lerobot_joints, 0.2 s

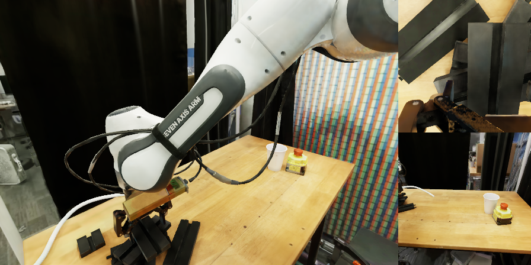R joints 26 31 13 -105 -10 133 39, 509 390 58, -2 -2 -100, -8 100 -2, 84. Camera 85 488 494, 78 -51 -35, -56 -83 -4
{"j1.pos": 25.8, "j2.pos": 31.3, "j3.pos": 12.9, "j4.pos": -104.8, "j5.pos": -9.7, "j6.pos": 133.0, "j7.pos": 39.2, "grip.pos": 100}

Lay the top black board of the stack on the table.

{"j1.pos": 26.0, "j2.pos": 31.7, "j3.pos": 12.7, "j4.pos": -105.1, "j5.pos": -10.0, "j6.pos": 135.5, "j7.pos": 39.5, "grip.pos": 100}
